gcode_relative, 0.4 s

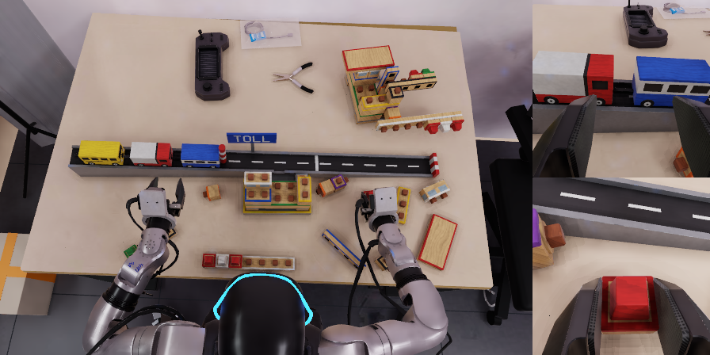R 369 -255 25, 84 14 -52, 17 -98 1, 31. L 332 235 144, 97 2 -26, 2 -100 0, 51. Camera 49 -6 985, 34 2 -94, 6 -100 0

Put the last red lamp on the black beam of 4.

T1 G91 G1 X-39.7 Y52.5 Z34.0 A0.0 B0.0 C9.2 S0.0
